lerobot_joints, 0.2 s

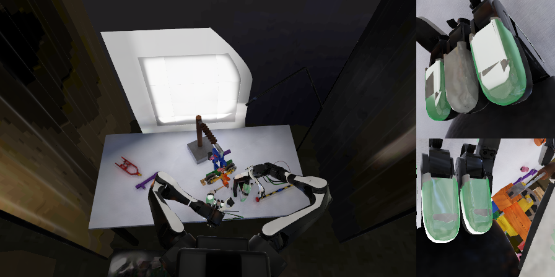R joints -36 -63 69 46 -29 -73, 281 -110 53, -70 69 -18, -60 -43 67, 49, tips 43 113 76, 49 39 82, 24 79 11, 36 79 -5, 51 78 -21. L joints 39 -99 34 57 87 136, 287 37 80, 94 31 -14, -12 -9 -99, 15, tips 22 -96 66, 22 -52 69, 16 -78 7, 32 -76 -5, 50 -74 -17. Camera -192 45 1306, 56 2 -83, 3 -100 0
{"right_j1.pos": -35.8, "right_j2.pos": -63.3, "right_j3.pos": 68.7, "right_j4.pos": 46.1, "right_j5.pos": -29.2, "right_j6.pos": -72.7, "right_grip.pos": 51, "right_thumb_x.pos": 43.1, "right_thumb_y.pos": 113.5, "right_thumb_z.pos": 76.0, "right_index_x.pos": 49.0, "right_index_y.pos": 39.2, "right_index_z.pos": 81.6, "right_middle_x.pos": 24.3, "right_middle_y.pos": 78.9, "right_middle_z.pos": 10.7, "right_ring_x.pos": 36.1, "right_ring_y.pos": 79.1, "right_ring_z.pos": -5.5, "right_little_x.pos": 50.8, "right_little_y.pos": 77.7, "right_little_z.pos": -20.7, "left_j1.pos": 39.3, "left_j2.pos": -98.7, "left_j3.pos": 34.0, "left_j4.pos": 57.2, "left_j5.pos": 87.2, "left_j6.pos": 136.0, "left_grip.pos": 16, "left_thumb_x.pos": 21.7, "left_thumb_y.pos": -96.0, "left_thumb_z.pos": 65.8, "left_index_x.pos": 21.8, "left_index_y.pos": -52.4, "left_index_z.pos": 68.7, "left_middle_x.pos": 15.9, "left_middle_y.pos": -77.6, "left_middle_z.pos": 7.0, "left_ring_x.pos": 32.4, "left_ring_y.pos": -76.4, "left_ring_z.pos": -5.2, "left_little_x.pos": 49.5, "left_little_y.pos": -74.3, "left_little_z.pos": -17.5}

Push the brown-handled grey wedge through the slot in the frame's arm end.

{"right_j1.pos": -35.8, "right_j2.pos": -63.3, "right_j3.pos": 68.7, "right_j4.pos": 46.1, "right_j5.pos": -29.2, "right_j6.pos": -72.7, "right_grip.pos": 57, "right_thumb_x.pos": 43.2, "right_thumb_y.pos": 112.9, "right_thumb_z.pos": 76.0, "right_index_x.pos": 49.0, "right_index_y.pos": 39.4, "right_index_z.pos": 81.5, "right_middle_x.pos": 24.3, "right_middle_y.pos": 78.9, "right_middle_z.pos": 10.7, "right_ring_x.pos": 36.1, "right_ring_y.pos": 79.1, "right_ring_z.pos": -5.4, "right_little_x.pos": 50.8, "right_little_y.pos": 77.7, "right_little_z.pos": -20.7, "left_j1.pos": 40.4, "left_j2.pos": -102.0, "left_j3.pos": 36.0, "left_j4.pos": 58.3, "left_j5.pos": 91.3, "left_j6.pos": 135.3, "left_grip.pos": 0, "left_thumb_x.pos": 21.8, "left_thumb_y.pos": -96.7, "left_thumb_z.pos": 66.0, "left_index_x.pos": 21.8, "left_index_y.pos": -52.2, "left_index_z.pos": 68.7, "left_middle_x.pos": 15.9, "left_middle_y.pos": -77.6, "left_middle_z.pos": 7.0, "left_ring_x.pos": 32.4, "left_ring_y.pos": -76.4, "left_ring_z.pos": -5.2, "left_little_x.pos": 49.6, "left_little_y.pos": -74.3, "left_little_z.pos": -17.5}
